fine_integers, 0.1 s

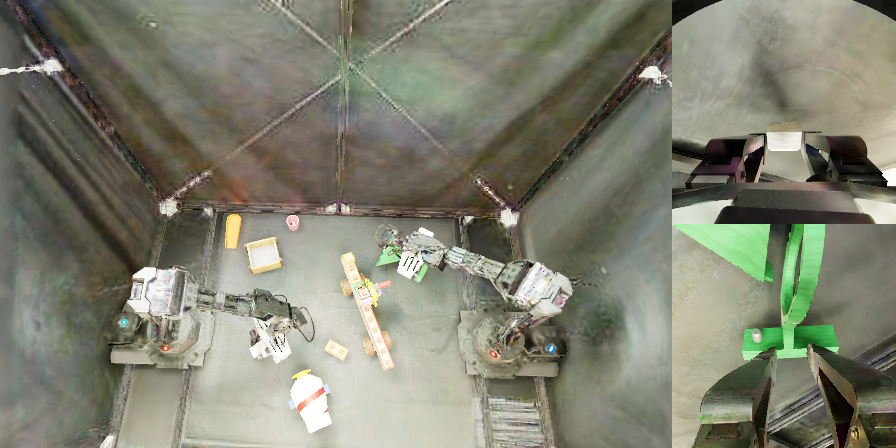R 229 -248 78, 13 -20 -97, 85 -48 22, 21. L -45 226 43, -27 40 -87, -81 -58 -1, 27. Camera -219 11 1244, 44 0 -90, 3 -100 2
22940,-24837,7761,25060,14505,212,2148,-4483,22643,4256,-25207,12862,6423,2742

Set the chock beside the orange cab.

22937,-24840,7753,25086,14486,217,2232,-4163,19957,4289,-27014,10556,6408,0
